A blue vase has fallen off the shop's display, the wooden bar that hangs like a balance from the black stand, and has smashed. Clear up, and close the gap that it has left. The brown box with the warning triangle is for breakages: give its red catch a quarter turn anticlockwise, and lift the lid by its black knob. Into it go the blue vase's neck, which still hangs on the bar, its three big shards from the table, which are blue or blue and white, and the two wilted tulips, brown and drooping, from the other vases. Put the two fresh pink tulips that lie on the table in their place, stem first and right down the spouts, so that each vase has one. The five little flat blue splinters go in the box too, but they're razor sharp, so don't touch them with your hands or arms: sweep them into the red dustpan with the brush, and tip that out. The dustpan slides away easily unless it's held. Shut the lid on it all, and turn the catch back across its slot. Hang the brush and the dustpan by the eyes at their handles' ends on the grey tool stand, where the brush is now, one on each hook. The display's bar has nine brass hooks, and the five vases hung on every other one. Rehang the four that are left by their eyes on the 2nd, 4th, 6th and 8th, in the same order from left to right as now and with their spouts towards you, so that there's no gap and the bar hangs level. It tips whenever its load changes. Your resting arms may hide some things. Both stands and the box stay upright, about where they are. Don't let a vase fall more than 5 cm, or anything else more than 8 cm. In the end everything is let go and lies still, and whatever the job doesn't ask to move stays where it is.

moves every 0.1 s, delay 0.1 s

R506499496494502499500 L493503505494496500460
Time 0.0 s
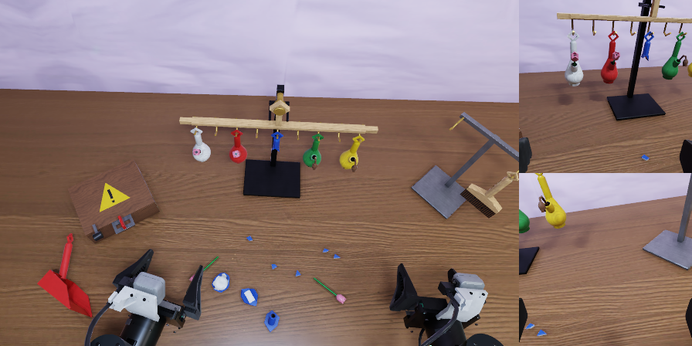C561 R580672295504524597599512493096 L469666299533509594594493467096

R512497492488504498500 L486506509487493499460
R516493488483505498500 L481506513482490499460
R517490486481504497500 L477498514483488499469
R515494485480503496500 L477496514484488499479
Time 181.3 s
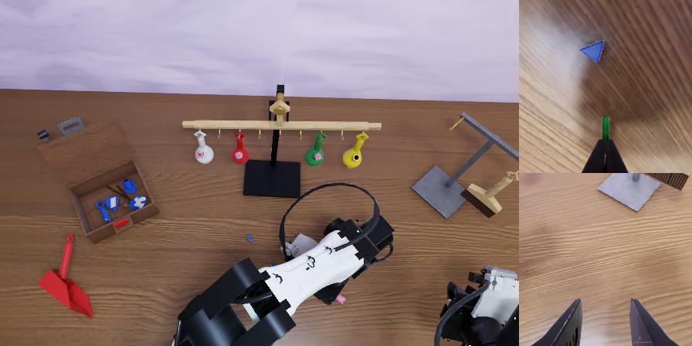C561 R592669286517563576598501478029 L540706295499600498564502577003

L501486501
L502490501
L503491503
L504491503
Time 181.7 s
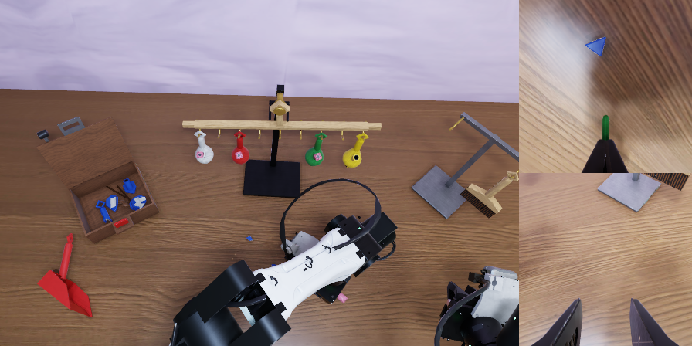C561 R592669286517563576598501478029 L539704295498600497564504577003

L505491503
L504491503
L503493502
L501497501
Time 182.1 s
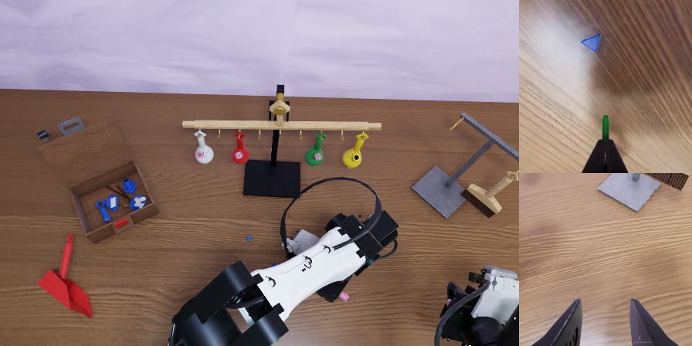C561 R592669286517563576598501478029 L540702296500600498564501577003

hold
hold
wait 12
R486501502502495500507 L489498503499499495498
R472503503504490501507 L478495507499498490498
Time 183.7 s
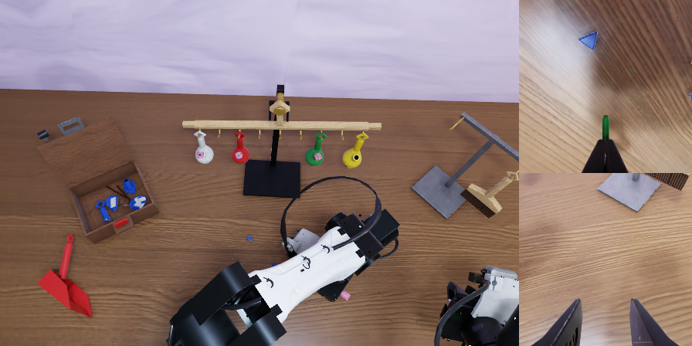C561 R591669286516562577598501479032 L540702295501600499565500576003

R460505504505486502500 L471490508499497485498
R459506503505488503500 L474483514500497480498
R468505503505492503500 L485483513501498479498
R470504504506493503500 L488486510501500479498
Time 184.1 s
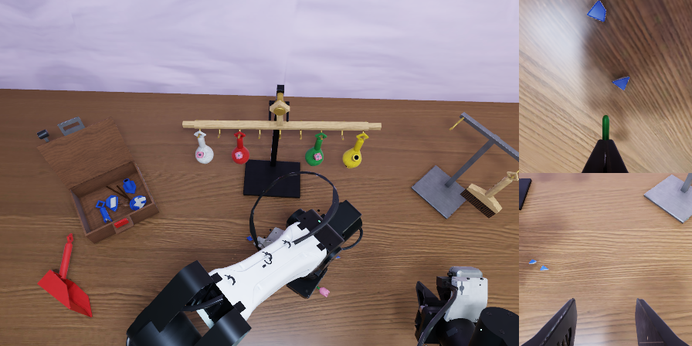C561 R575671287496558581600502503036 L527699298513599497560495580003

R470503505506494503500 L487489508500501479498
R471502505506494503500 L487490508500501480498
R469500506507493504500 L486487510501500479498
R469500508507494504500 L486485510501500478498
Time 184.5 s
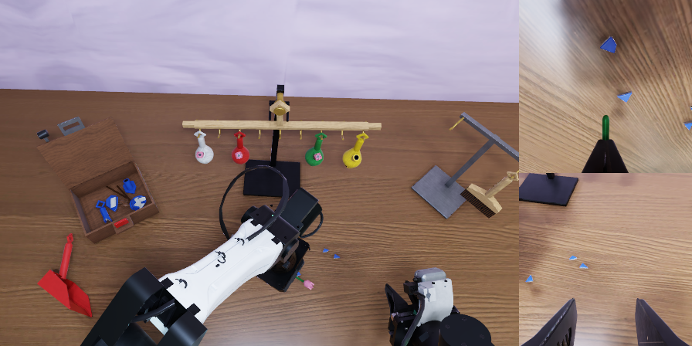C561 R563672288484554583599503517036 L520697300529596496556487582003

R471500508506494503500 L487486507501501480498
R466500508507492503500 L485485508501501480498
R465499509508492504500 L485485507501501479498
R466498508508492504500 L486486506501501480498
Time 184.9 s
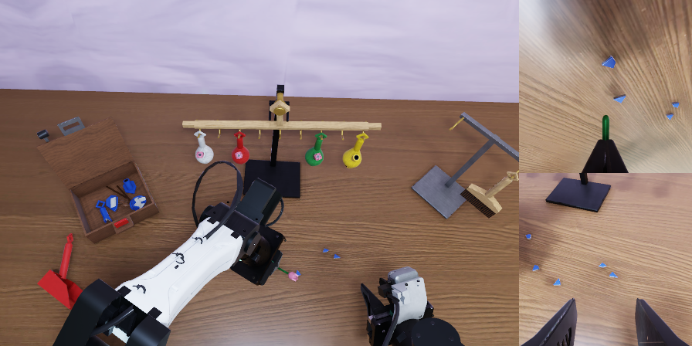C561 R551674289472549582595503530036 L512694303544590496550479584003

R464497509508491505500 L484485506501501479498
R461495509509490506500 L484484506501502478498
R463495508508490505500 L485485505501502480498
R460493507509488505500 L486485504501502480498
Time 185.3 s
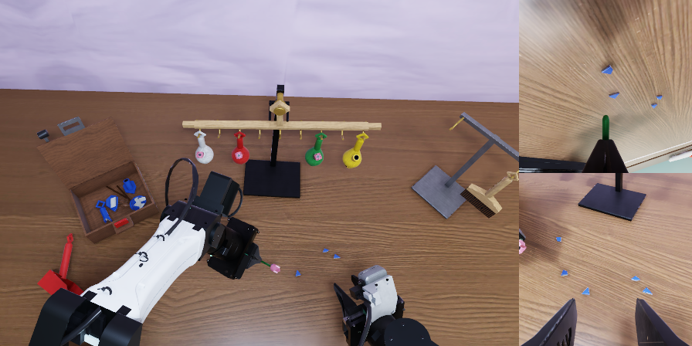C561 R540677291461546580591503542036 L503691306558581497543472586003

R456491508510486506500 L487484501501503480498
R458491506510486506500 L488485500501502482498
R458491504510485506500 L495488498501502486498
R460488503510486507500 L502492495501503490498
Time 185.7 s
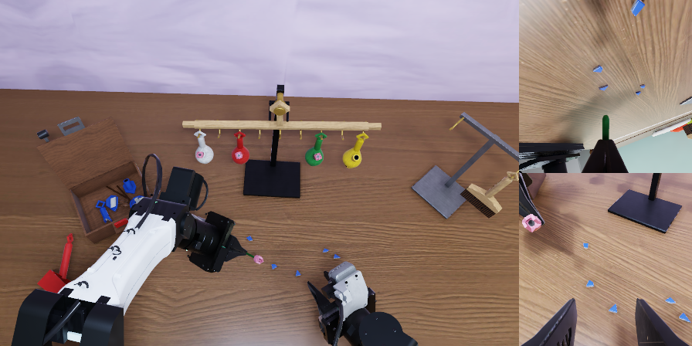C561 R529680293451543576585502553036 L497688308568573498538466586003

R462486503510487507500 L506494495500503493498
R467488502509488506500 L505495496500502495498
R476486501507491505500 L504495497500501495498
R479486501507492505500 L504495498500501495498
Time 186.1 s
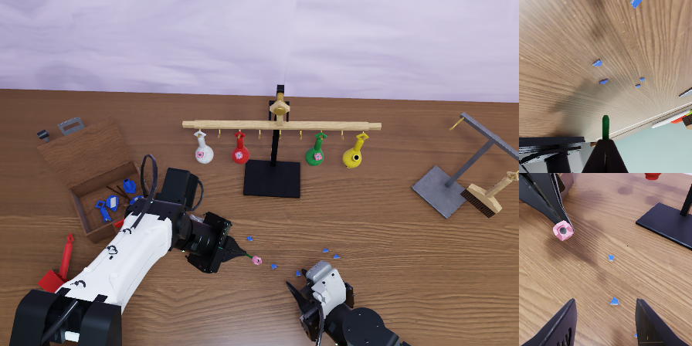C561 R520680294442537573578501562036 L498688307570571497539465585003

R481487501506493505500 L503496498500501496498
R481490501505494504500 L502497499
R482490501504494503500
R482489501504494503500
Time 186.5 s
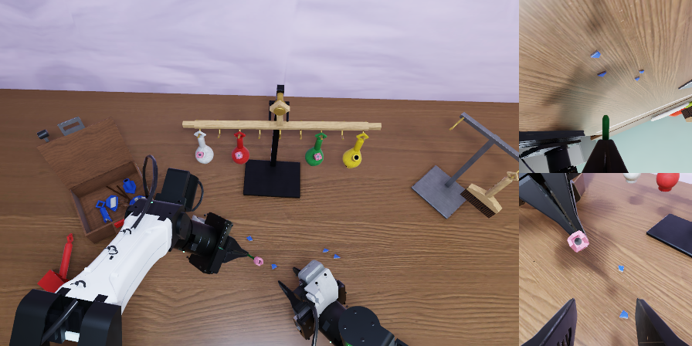C561 R516679294438534571576501565036 L499687306573568496539464585003

R483489502504494503500
R483490501504494503500
R485491501504495503500
R488491501503496503500
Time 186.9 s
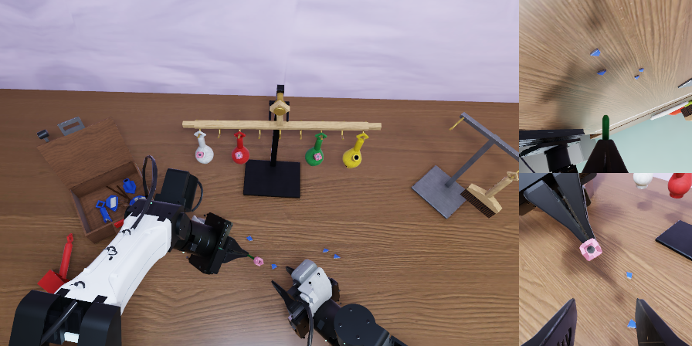C561 R513679294435533569573500568036 L499687306573568496538464585003

R490490501503497503500
R492490501502498502500
R493492501502498502500
R493493500
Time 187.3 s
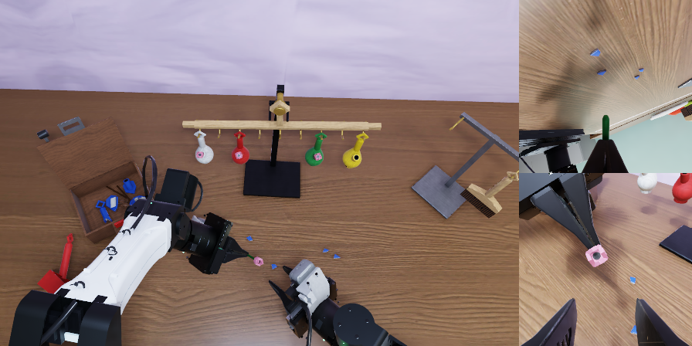C561 R512678294434531569572500569036 L499687306573568496538464585003

R494494500
R495495500
R497497501
R498499500
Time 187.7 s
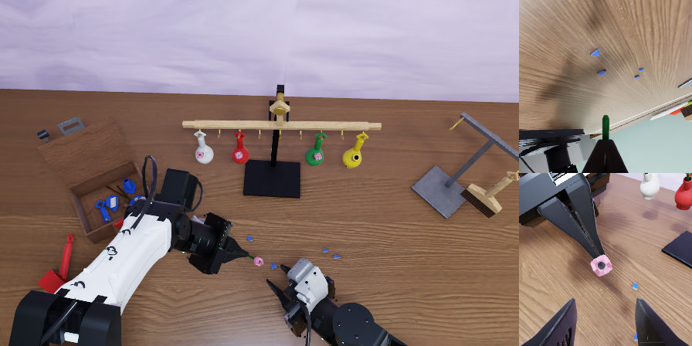C561 R511677294433529568571500570036 L499687306573568496538464585003

hold
hold
R494501505
R488503510
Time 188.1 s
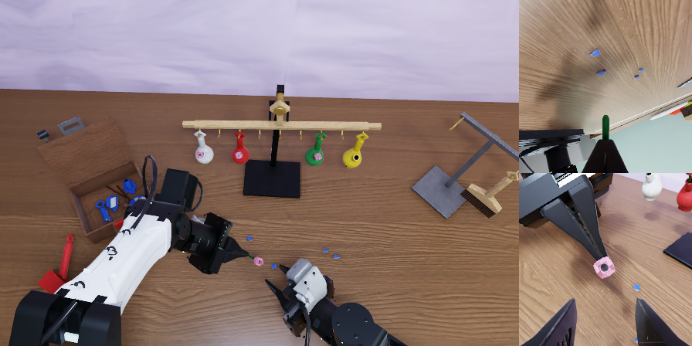C561 R510677295433529568571500570036 L499687307573568496538464585003

R489502509
R490500508
R491498507
R491500508
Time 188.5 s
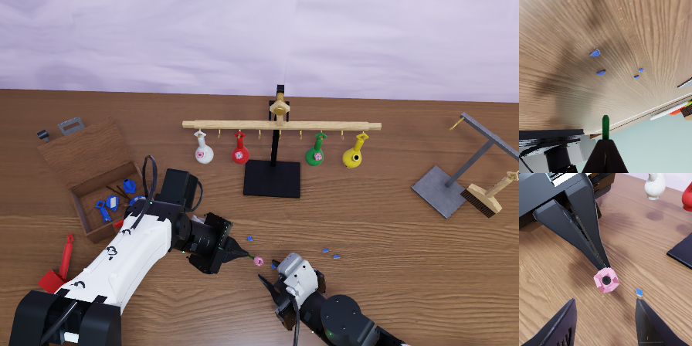C561 R507678298433530568571500570036 L499687307573568496538464585003

R493501507
R496501507500501500500
R497500507
R497501508
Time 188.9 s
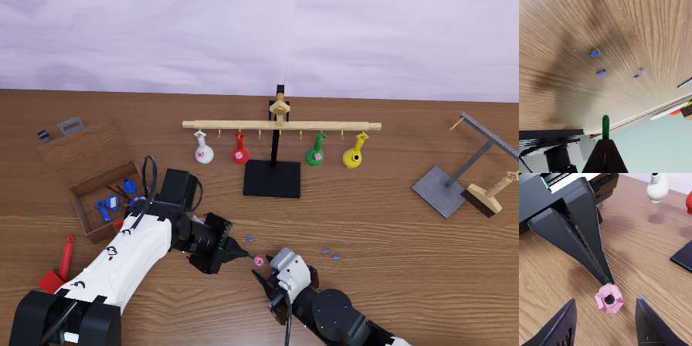C561 R504678300433530568571500571036 L499687307573568496538464585003

R497503508
R497504507
R499502504
R501501503
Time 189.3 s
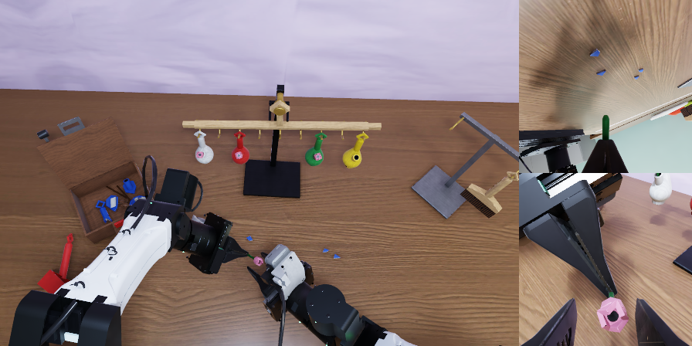C561 R502679301432530567571500571036 L499687307573568496538464585003

R502500502
R502500502
R502501502
R502501502
R502501502500502500464
